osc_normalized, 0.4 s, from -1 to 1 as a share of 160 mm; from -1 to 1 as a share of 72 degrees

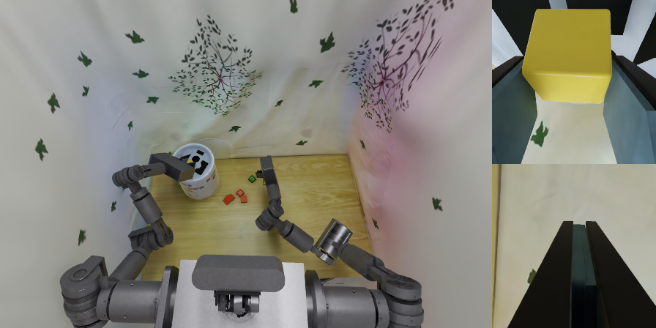R 536 -84 255, 88 7 -46, 43 27 86, 0. L 518 242 269, 54 -38 -75, 50 86 -8, 31. Camera -19 -18 1266, 48 2 -88, 3 -100 -1

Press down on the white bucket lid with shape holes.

[0.009, 0.564, 0.011, 0.030, -0.095, 0.226, 1.00, 0.010, 0.012, -0.035, -0.003, 0.000, -0.001, 0.55]
